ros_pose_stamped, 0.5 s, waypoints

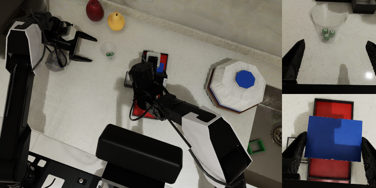R 436 46 109, 75 11 -66, 15 -99 0, 76. L 468 304 54, 17 -93 -31, -98 -18 1, 87. Camera 156 0 781, 27 8 -96, 32 -95 1
right_pose: {position: {x: 0.4357, y: 0.0462, z: 0.1087}, orientation: {x: -0.907, y: -0.070, z: -0.414, w: 0.031}}
right_gripper: {position: 0.0759}
left_pose: {position: {x: 0.4677, y: 0.3040, z: 0.0538}, orientation: {x: 0.625, y: -0.515, z: 0.449, w: 0.378}}
left_gripper: {position: 0.0872}

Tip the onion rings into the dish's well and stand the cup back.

right_pose: {position: {x: 0.4860, y: 0.0514, z: 0.0979}, orientation: {x: -0.907, y: -0.069, z: -0.413, w: 0.030}}
right_gripper: {position: 0.0620}
left_pose: {position: {x: 0.4677, y: 0.3040, z: 0.0537}, orientation: {x: 0.624, y: -0.516, z: 0.449, w: 0.377}}
left_gripper: {position: 0.0878}
